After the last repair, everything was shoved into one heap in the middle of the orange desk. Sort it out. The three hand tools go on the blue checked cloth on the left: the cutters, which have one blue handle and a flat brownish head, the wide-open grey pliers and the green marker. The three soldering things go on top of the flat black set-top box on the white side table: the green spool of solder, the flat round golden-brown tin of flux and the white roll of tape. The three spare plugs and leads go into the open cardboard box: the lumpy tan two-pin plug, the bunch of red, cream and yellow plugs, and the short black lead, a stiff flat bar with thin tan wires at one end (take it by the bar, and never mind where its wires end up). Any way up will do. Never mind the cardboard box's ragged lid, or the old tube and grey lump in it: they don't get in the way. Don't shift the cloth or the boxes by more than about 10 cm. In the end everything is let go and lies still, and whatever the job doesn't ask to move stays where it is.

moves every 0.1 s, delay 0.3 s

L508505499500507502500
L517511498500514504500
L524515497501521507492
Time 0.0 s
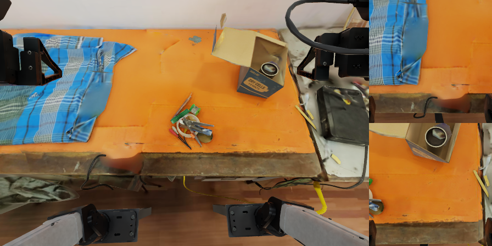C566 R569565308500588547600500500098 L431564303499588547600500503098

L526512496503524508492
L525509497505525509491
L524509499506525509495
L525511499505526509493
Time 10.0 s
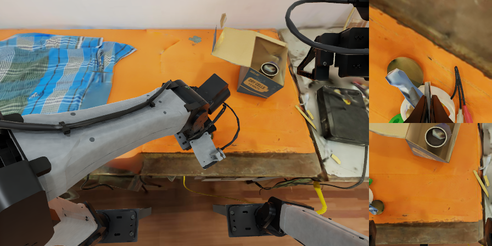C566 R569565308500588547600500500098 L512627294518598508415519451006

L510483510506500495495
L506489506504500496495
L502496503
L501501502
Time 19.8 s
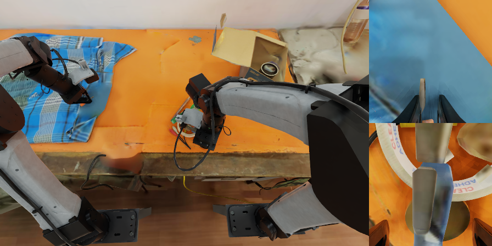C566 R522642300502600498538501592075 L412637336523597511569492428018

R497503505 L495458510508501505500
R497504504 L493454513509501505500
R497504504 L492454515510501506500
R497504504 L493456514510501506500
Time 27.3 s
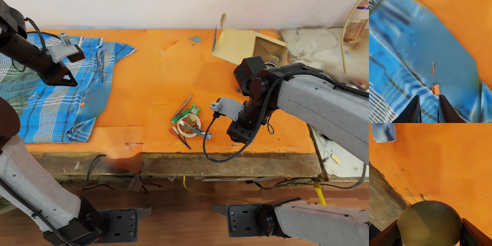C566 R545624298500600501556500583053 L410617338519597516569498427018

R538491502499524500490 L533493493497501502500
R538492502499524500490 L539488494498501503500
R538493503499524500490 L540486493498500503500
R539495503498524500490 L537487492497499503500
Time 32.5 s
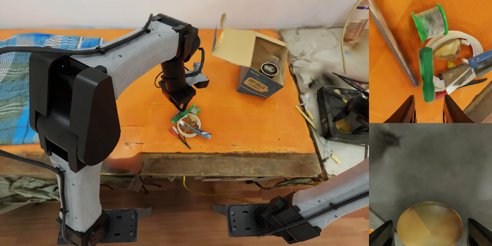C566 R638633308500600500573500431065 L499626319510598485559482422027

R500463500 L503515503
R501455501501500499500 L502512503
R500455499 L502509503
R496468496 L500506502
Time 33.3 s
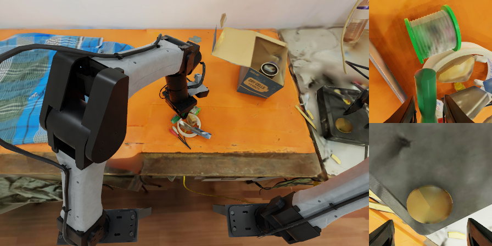C566 R638622309499600499573500431065 L500636319510598485560482422027

R498474498 L499504499
R497475498 L499504499
R499474499502500497500 L498503499
R499475499502500497500 L499503499
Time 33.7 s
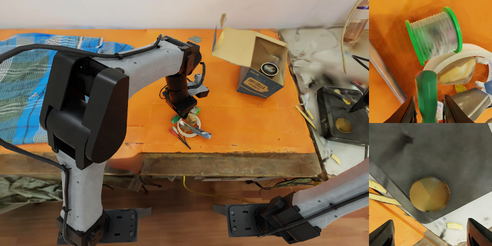C566 R638617309499600499573500431065 L500636319510598486560482422027

R499475499 L499502500
R500475499502500497500
R500478500502500497500
R500482499
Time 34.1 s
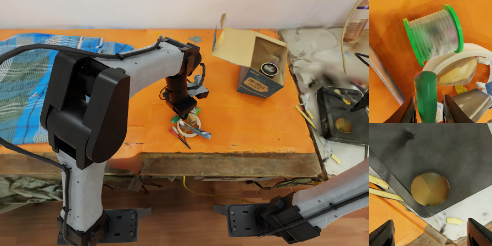C566 R638615308498600499572500431065 L500637319510598485560482422027

R499483499
R500483500502499497500
R501483500502499497500
R501485500502499497500
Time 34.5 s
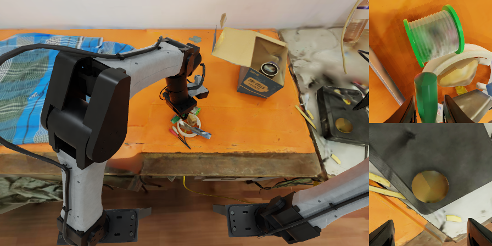C566 R638613308498600499572500431065 L500637319510598485560482422027

R500487500
R500491499
R500496499
hold
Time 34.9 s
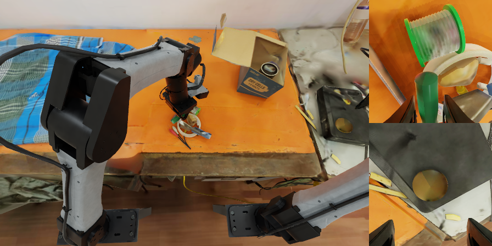C566 R638610308500600500572500431065 L500637319509598485560483422027

R500502500
R500503500
R500502500
R500502500
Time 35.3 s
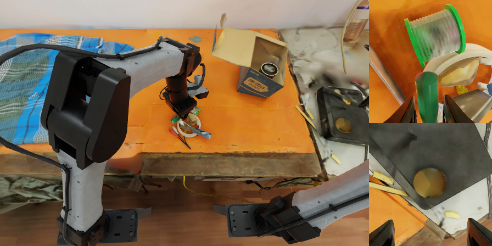C566 R638608308501600501573500431065 L500637319509598485560483422027

R500502500
R500502500
R500502500
R500502500
R500502500
R500502500
R500502500
R500502500
R500502500
R500502500
R500502500
R500502500 L500500500500500500473
L500500500500500499473
L500500500500500500485
L500500500500500500485
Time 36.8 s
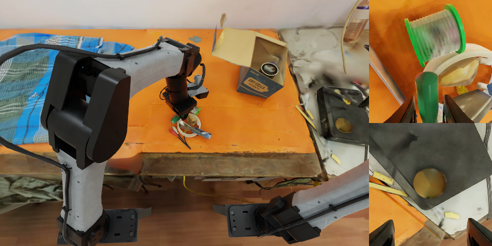C566 R638608308501600501573500432065 L500637319509598485560483422016

L500500500500500499485
L500493500
L500487500
L501475499
L501464499
L502452501
L502446501
L500455499
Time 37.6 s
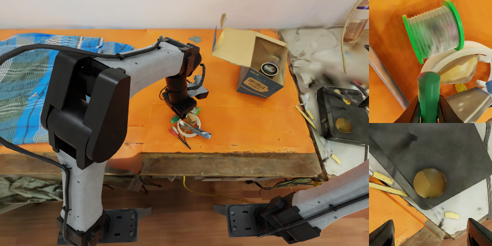C566 R638608308501600501573500432065 L500635318509598484560482422016

L499467496
L498476495
L500478497
L501478499503500498490
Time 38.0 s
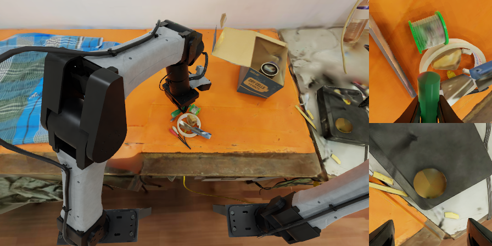C566 R638608308501600501573500432065 L500627319509598484560482422016

L502478500503500498490
L502480501503500498490
L502484502503500498490
L501493501
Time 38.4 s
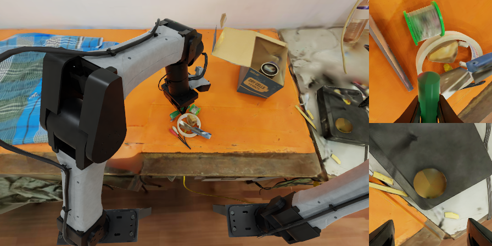C566 R638608308501600501573500432065 L500626318508598482561481423016

hold
L500503500
L500503500
L501503500
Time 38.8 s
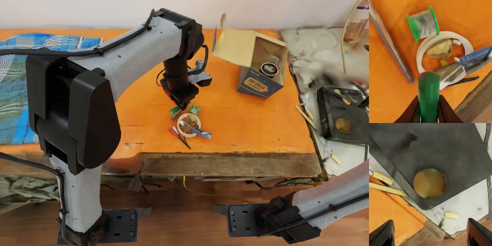C566 R638609308501600501573500432065 L500621319510599486560483422016

L501503500
L500503500
L500503500
L500503500
L501503500
L501503500
L500503500
L500503500
L500503500
L500503500
L500503500
L500503500
R488499502 L489502500
R477499504 L477502500500498501490
R465497505 L464500500501497501490
R459486511503499497500 L455493504503497501490
R459476513505499494495 L453484507506497500490
R460475513506500494495 L455481509508498500490
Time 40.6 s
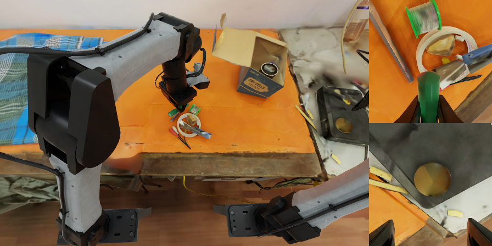C566 R632615307495600496573501432065 L495625317508598482562481424016

R460480511505501495495 L455484506507499501490
R460485510504502496500 L454488505506500502490
R460487510504502496500 L452490504506500502490
R460487510504502496500 L451490504506500503490
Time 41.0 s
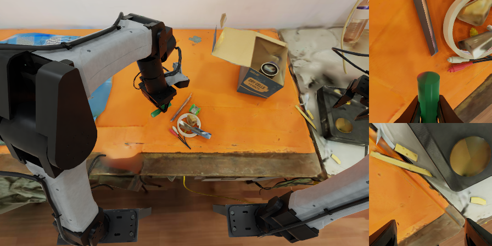C566 R620612310497600497575500434060 L483624318510598483566481427016

R460486509505502496500 L452489504506499503490
R460486509505502496500 L452488505506500503490
R459487509505503497494 L452489504506500503490
R459488509504503497494 L452490502506500504490
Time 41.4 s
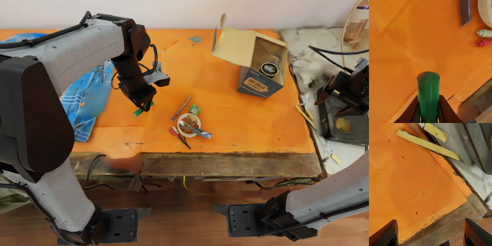C566 R604611313498600496577500436059 L467623319510598485570483430016

R459489509504503497495 L452491501505500504490
R459490508504503498500 L452491501505500504490
R460490507504503498500 L452491502505500504490
R459489507505503498500 L451491501505500504490
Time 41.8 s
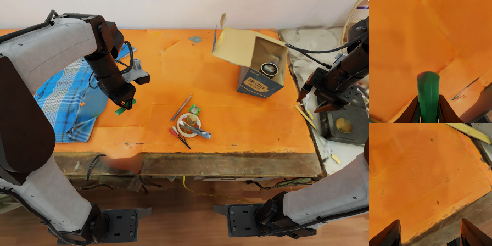C566 R592611315498600497578499437053 L454623320509599488573485433016

R459489507505502498495 L452491501505500504490
R458490507505502498495 L452492501504500504490
R459490508505503498500 L452492501504500505490
R459491507505503499500 L452492502504500505490
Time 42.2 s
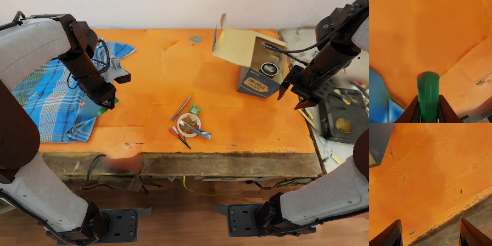C566 R578611318499600496578498438051 L440623320509599490576487436016

R459492507504503499500 L452493504504500505490
R459493507504503499500 L451495506504500505490
R458493508504503499494 L451498505503500504490
R458494510504503499494 L451501504502500504490
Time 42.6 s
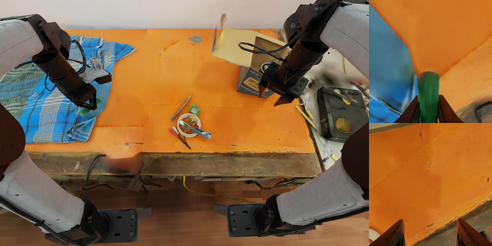C566 R564611320500600496580498439047 L426623319507599492578489439016

R459496512504503500495 L451502503501499504490
R459497514503503500500 L451501503501499504490
R459498513503503500500 L451501503501499504490
R457497513503503500500 L452502501501499504490
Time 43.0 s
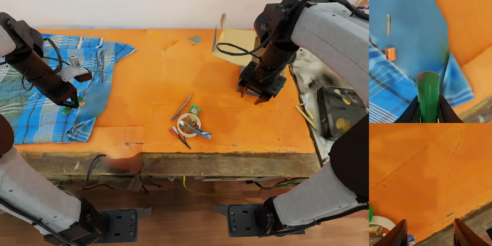C566 R550612321500600497580498441042 L411623321506600496581493441016

R457497511503503500495 L452502499500500504490
R457497511503503500500 L453503499500499504490
R457498510502503500500 L454508499499499503490
R458498509 L457513497499499503490
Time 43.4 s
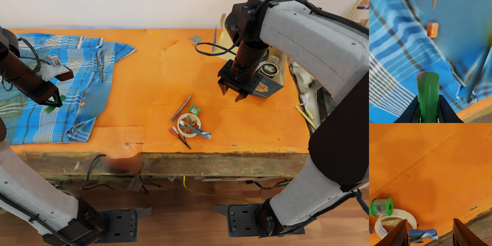C566 R534613324500600498581498441038 L395624322504600499584496445016

R458498508501502500500 L466524496
R458498506 L474532496498501502490
R458499505501502500494 L482538500499502502490
R459500505500501500494 L489543500499502502490
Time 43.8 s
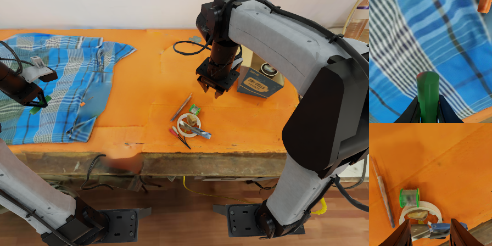C566 R520615327500600499581499442036 L382628322503600500586498448016

R472498502 L493532498
R478503502 L493519498
R482507500 L492506500500501503490
R480509501 L492504499500501503490
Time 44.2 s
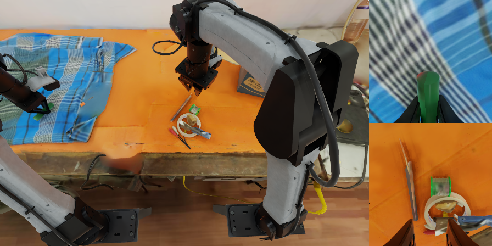C566 R506617330500600499582500443030 L380640322503600498585496447016

R484506501 L493504499
R488506501 L494504498
R492505503503501501500 L495504497
R494506504503501501500 L496503497
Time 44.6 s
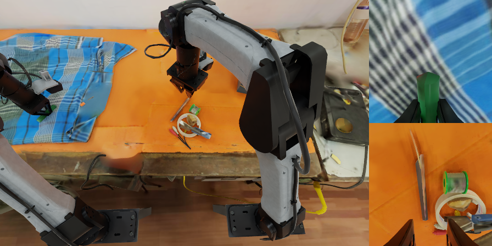C566 R503620330501600497581497442030 L379640322502600499585498447016

R495509501 L497503496
R495509500 L498503496
R495509500 L498503497
R495509500 L499503497
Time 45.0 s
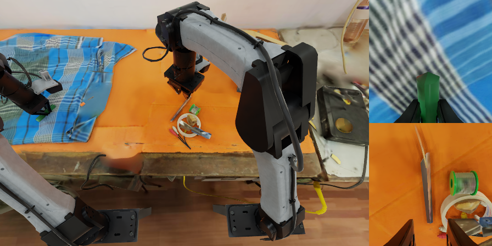C566 R501622330501600498581498442030 L378640323501600500584499446016

R495509500 L499503497
R496507499 L499502497
R496505499 L500502498
R497503499 L500502498
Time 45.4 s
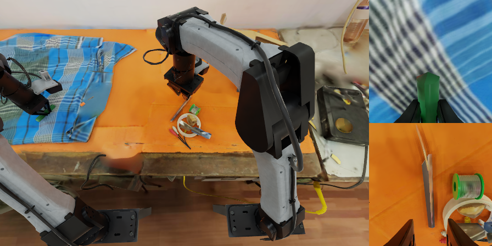C566 R501625330500600499581499441030 L378641322501600500584499446016

R497502499 L500502498
R497502498 L500502498
R497502498 L500502498
R498502498 L500502498
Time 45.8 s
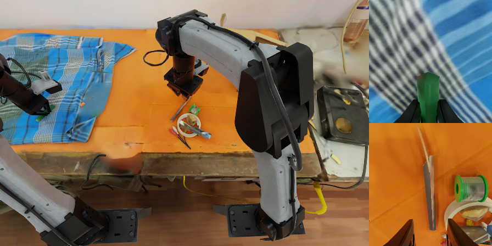C566 R501626331500600499581500441030 L378641322501600500584499446016

R499502499 L500502498
L500502498
L500502498
L500502498
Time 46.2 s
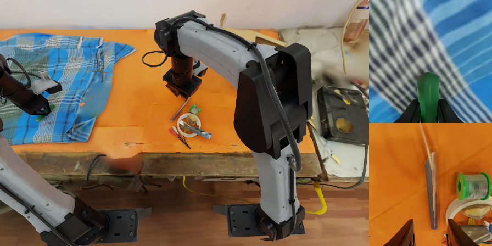C566 R500626330500600499581500442030 L378641322501600500584499446016

L500502498
L501502498
R501510500 L501502498499500500514
R501521500 L500502498499500500514
R501530500500499500500 L500502498499500500512
R499531502 L501502499
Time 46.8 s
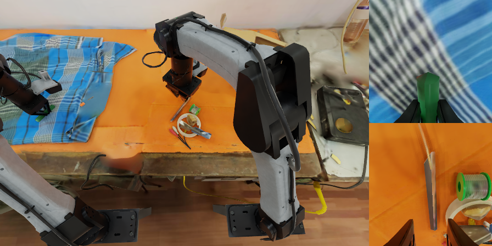C566 R500627330500600499581499441030 L378641322501600500584499446017

R497528505502498502500 L500491500
R497524505503498502500 L500480500
R497517506503498502500 L500466500
R497512506502498502500 L501455501
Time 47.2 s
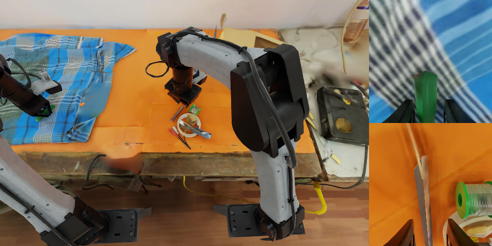C566 R501637328502600497581497441030 L378641322501600499584499446028

R497508505502498502500 L504450505
R498505503 L508458506503501499500
R499503502 L510461505503501498500
R499503501 L510461505503501498500
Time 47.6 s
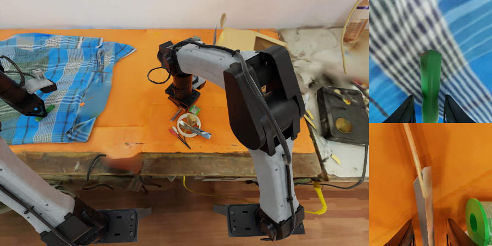C566 R500642329501600499581499441030 L375635321499600496585499448028

R500503501 L508458507504501499500
R500504501 L508461508505501500500
R499504501 L510466506504501499500
R500504501 L510467505504501499500
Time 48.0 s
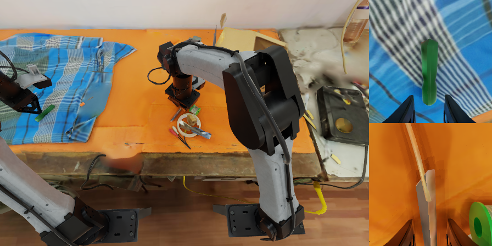C566 R500643329501600499581499441030 L375630320500600495585497448028

R500504501 L508465507505501500500
R500505501 L508466508505501500500
R500505501 L508466507505501500500
R500505501 L509470507505501500500
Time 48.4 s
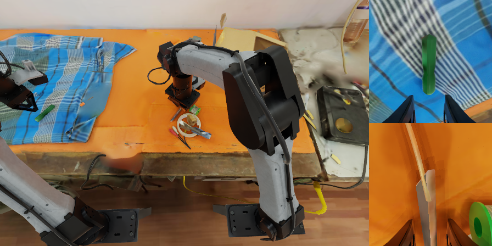C566 R500643329501600499581499441030 L375627320501600494585497448028

R500505500 L509474507505501499500
R500505500 L509476507505501499500
R500505500 L508476507505501500500
R500505500 L508477508505501500500
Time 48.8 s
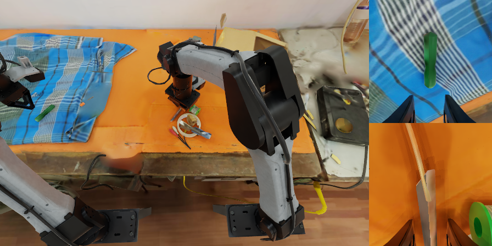C566 R500643329501600499581499441030 L375624320500600495585497448028

R500505500 L508477508505501500500
R500505500 L507479508505501500500
R500505500 L507483506505501500500
R500505500 L506486504504501500500
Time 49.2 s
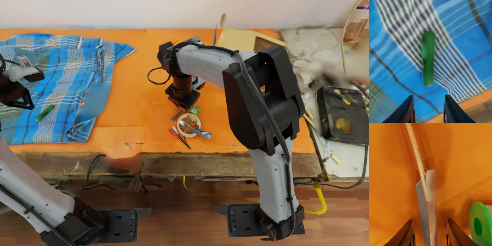C566 R500643329501600499581499441030 L375622320500600494585497448028

R500505500 L505489504503501500500
R500505500 L504494502
R500505500 L502499502
R500505500
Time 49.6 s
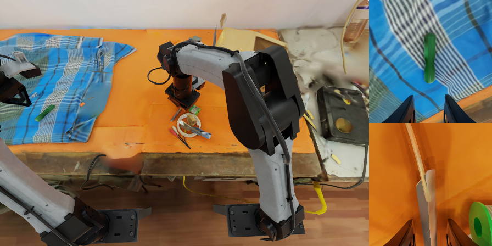C566 R500643329501600499581499441030 L376618321500600498585499447028

R500505500
R500505500
R500505500500498500471
R500505500500497500471
R501505499499498500486
